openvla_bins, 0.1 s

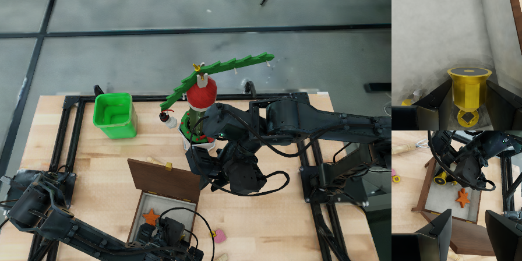R 30 129 546, -50 73 47, -82 -22 -53, 31. L -56 325 698, 25 11 96, 91 33 -27, 26. Camera 843, 1 -41 -91

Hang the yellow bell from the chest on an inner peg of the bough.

128 128 128 128 128 128 99 128 126 124 128 128 128 41
